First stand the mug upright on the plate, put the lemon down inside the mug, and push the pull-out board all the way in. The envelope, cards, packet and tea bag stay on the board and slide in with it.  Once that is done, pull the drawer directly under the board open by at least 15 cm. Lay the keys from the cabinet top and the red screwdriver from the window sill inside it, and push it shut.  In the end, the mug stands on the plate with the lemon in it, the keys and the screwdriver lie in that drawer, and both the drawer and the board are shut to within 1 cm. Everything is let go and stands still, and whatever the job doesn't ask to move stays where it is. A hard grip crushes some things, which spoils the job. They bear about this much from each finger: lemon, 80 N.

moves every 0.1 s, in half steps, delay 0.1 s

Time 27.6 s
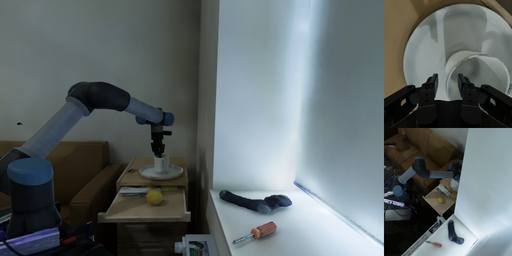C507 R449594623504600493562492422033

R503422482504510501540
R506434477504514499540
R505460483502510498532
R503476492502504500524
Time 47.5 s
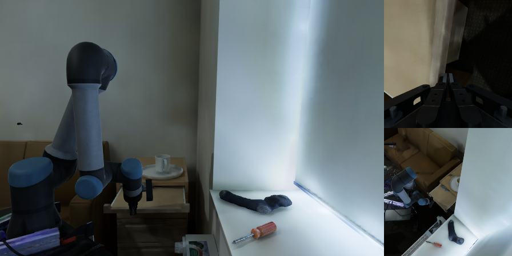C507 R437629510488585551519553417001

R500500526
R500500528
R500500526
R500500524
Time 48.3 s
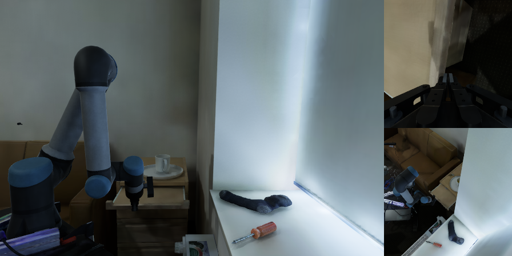C507 R436628518488585551519553417001

R500500526
R500500526
R500500528
R500500526
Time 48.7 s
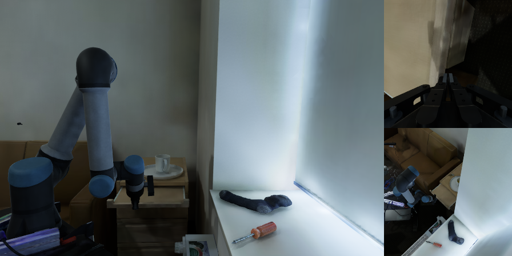C507 R436628523488585551519553417001

R500500526
R500500528
R500500526
R500500526
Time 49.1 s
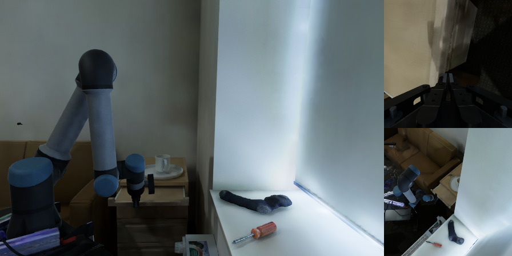C507 R436628527488585551519553417001

R500500528
R500500526
R500500524
R500500528
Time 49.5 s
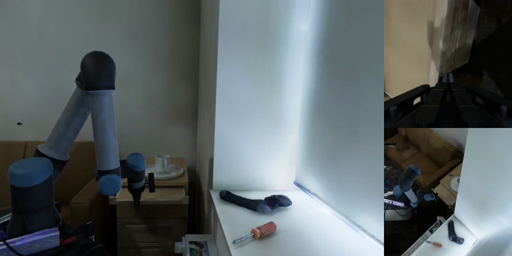C507 R436628531488585551519553417001

R500500524
R500500526
R500500528
R500502526
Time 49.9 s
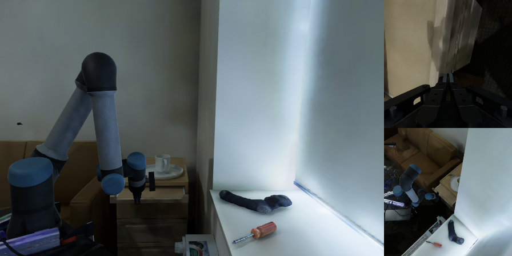C507 R436628536488585552519553417001

R500502524
R500502528
R500500526
R500500526
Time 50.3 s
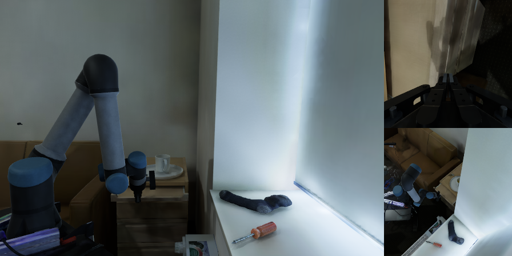C507 R435628540488585552519553417001

R500500526
R500500524
R500500526
R500500528
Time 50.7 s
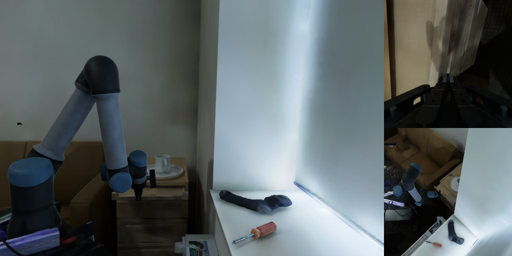C507 R435628544488585551519553417001

R500500526
R500500524
R500502528
R500502526
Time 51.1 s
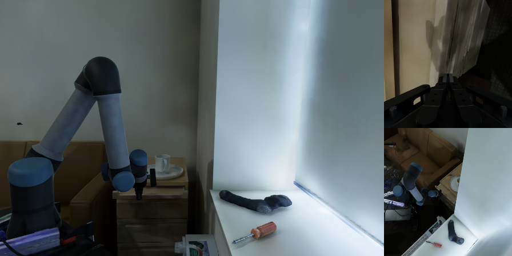C507 R435628548488585551519553417001

R500500526
R500500528
R500500526
R498502526
